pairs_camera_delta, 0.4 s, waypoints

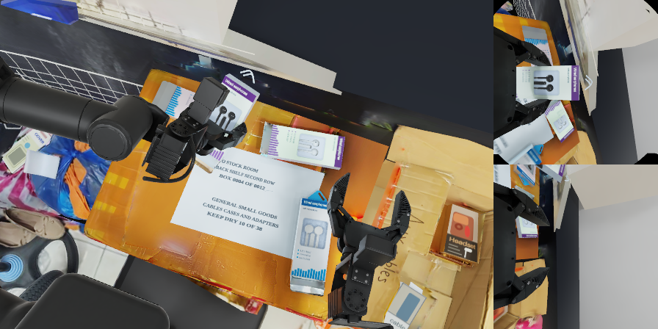R 254 30 802, 32 -83 45, 94 32 -7, 101. L -44 -106 912, 36 -34 87, 81 57 -12, 80. Camera 1001, 0 -21 -98

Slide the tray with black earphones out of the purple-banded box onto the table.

R: position x=+0 y=+0 z=+0 grip=-1 | L: position x=-15 y=+22 z=-17 rotation rx=+13.1 ry=+9.6 rz=-1.5 grip=-14
